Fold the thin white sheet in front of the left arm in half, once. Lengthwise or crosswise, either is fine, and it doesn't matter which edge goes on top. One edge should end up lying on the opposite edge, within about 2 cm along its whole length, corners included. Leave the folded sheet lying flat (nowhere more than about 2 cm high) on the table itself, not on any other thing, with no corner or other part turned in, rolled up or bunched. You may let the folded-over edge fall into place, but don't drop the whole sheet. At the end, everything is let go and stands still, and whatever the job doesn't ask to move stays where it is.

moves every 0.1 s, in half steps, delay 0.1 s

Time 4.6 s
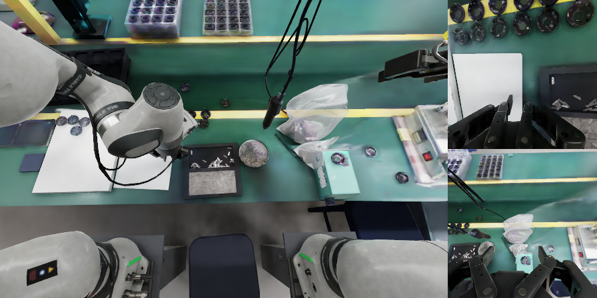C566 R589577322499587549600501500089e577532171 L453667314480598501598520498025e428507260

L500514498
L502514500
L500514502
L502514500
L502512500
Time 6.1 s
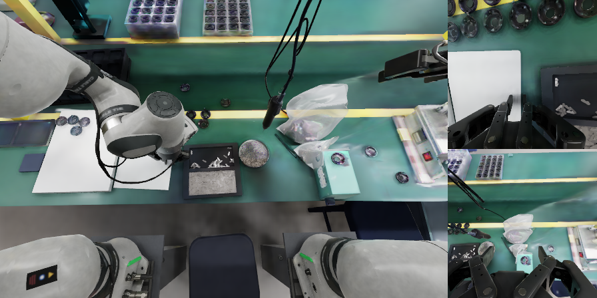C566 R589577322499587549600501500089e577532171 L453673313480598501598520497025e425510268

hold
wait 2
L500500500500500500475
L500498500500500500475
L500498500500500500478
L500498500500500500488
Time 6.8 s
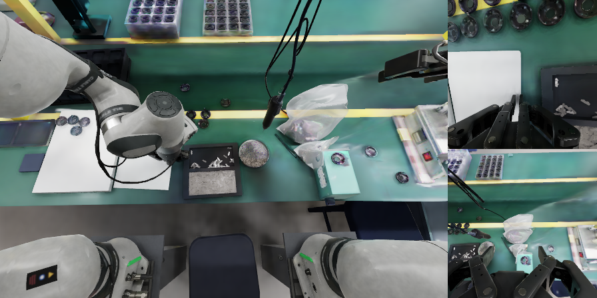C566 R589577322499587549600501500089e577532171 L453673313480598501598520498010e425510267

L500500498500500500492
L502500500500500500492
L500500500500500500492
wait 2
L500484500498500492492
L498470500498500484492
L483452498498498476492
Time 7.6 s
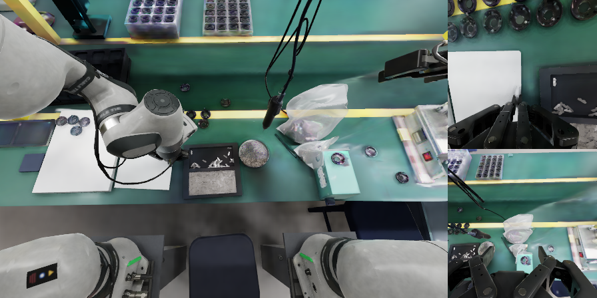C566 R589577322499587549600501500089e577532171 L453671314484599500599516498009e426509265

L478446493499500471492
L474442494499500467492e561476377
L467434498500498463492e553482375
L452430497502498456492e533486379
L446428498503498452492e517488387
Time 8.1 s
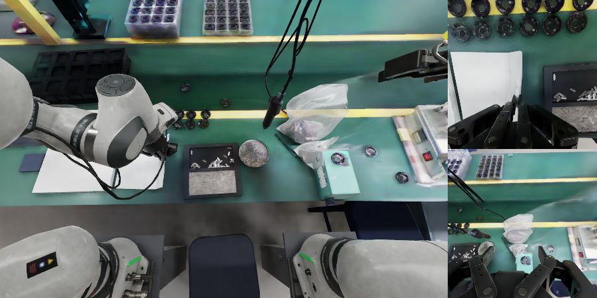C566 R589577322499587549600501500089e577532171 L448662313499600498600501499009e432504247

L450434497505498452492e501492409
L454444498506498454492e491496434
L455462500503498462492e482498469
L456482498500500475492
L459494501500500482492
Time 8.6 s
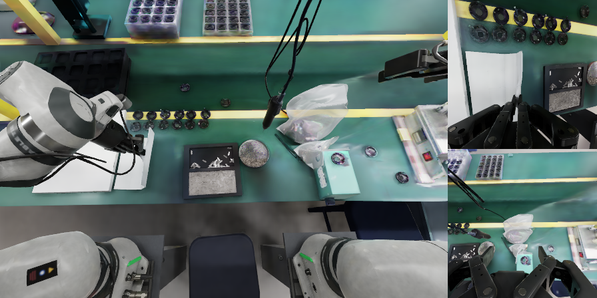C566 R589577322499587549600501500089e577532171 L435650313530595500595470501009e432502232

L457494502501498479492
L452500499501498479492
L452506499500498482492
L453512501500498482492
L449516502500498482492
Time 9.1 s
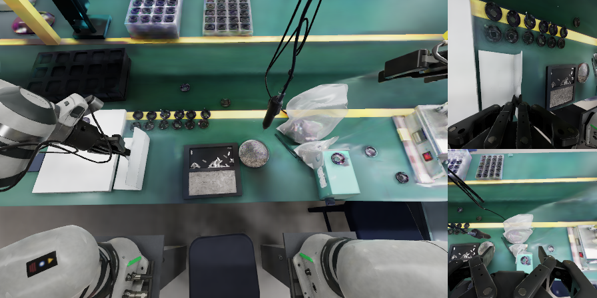C566 R589577322499587549600501500089e577532171 L424650312545589502589455503009e425502239

L447524500500498482492
L449530500500500482492
L471520501499500488492
L476522502500500492492
L482522500501500494492
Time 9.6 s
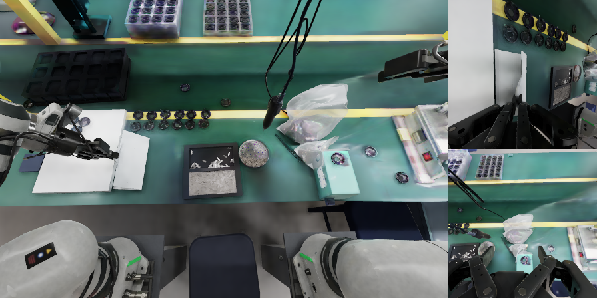C566 R589577322499587549600501500089e577532171 L412656312557582503582443505009e413505252

L475528498500498490492
L478522501500500492492
L486514503501500496492
L494514499501500496492
L493516497
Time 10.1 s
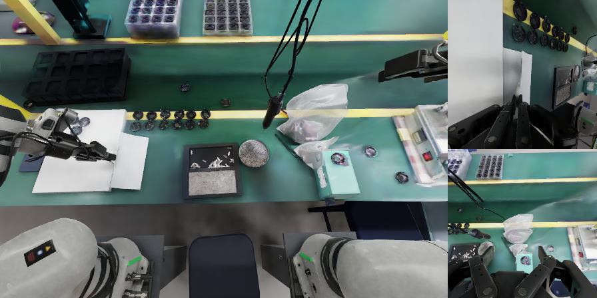C566 R589577322499587549600501500089e577532171 L408661312561579503579438505009e407508258

L490516500
L490512502499500496492
L492512500
L492512500
L496506499
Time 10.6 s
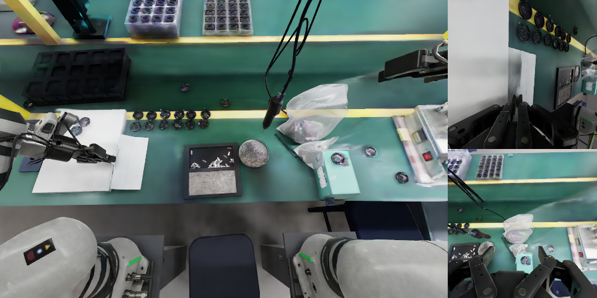C566 R589577322499587549600501500089e577532171 L406664312564577504577436505009e403510262

hold
hold
hold
L498502500500500500516
L498502500500500500516
L496496499500500500515
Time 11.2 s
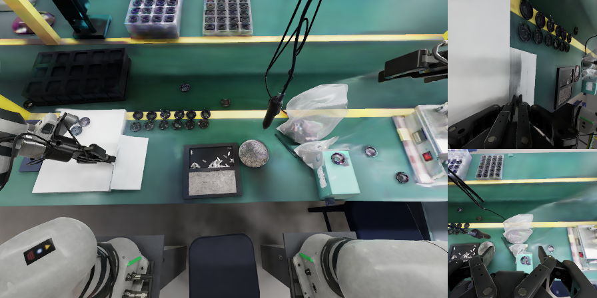C566 R589577322499587549600501500089e577532171 L406665312564577504577436505014e403510262

L494492499500500498506
L485468499
L477446497
L474414496
L478400495
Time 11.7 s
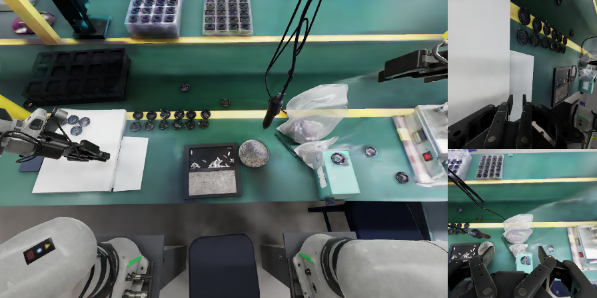C566 R589577322499587549600501500089e577532171 L402657313564576504576436505024e405509258

L490436494
L499482496
L503514495
L500506502
L499496502
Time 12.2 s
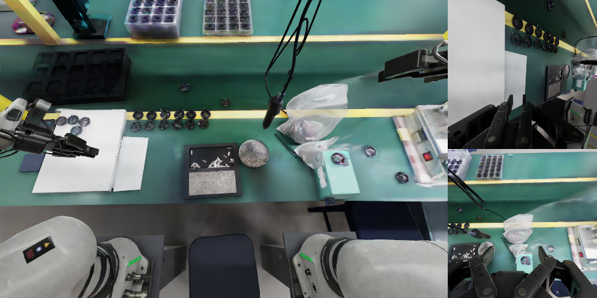C566 R589577322499587549600501500089e577532171 L400647312564576503576436505024e409505250

hold
hold
hold
hold
hold
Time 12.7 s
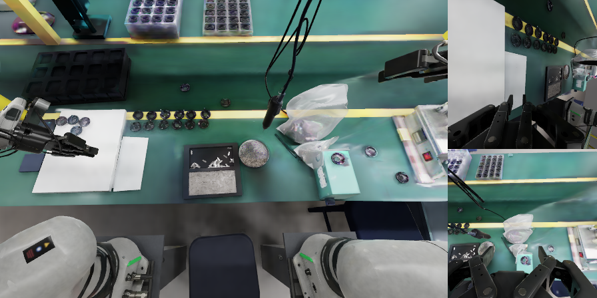C566 R589577322499587549600501500089e577532171 L400647312564576503576436505024e410505250

hold
hold
hold
hold
hold
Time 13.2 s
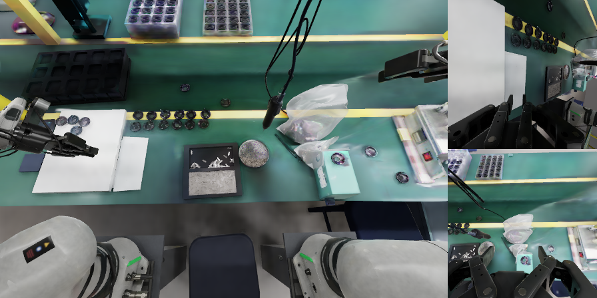C566 R589577322499587549600501500089e577532171 L400647312564576503576435505024e410505250

hold
hold
hold
hold
hold
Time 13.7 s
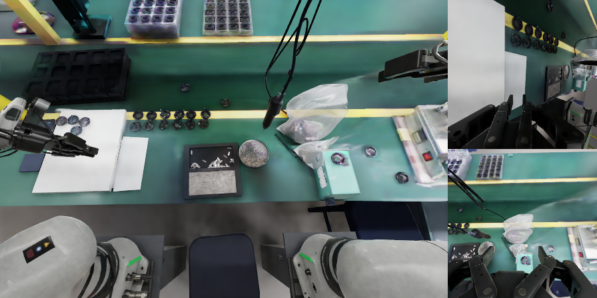C566 R589577322499587549600501500089e577532171 L400647312564576503576435505024e410505250

done
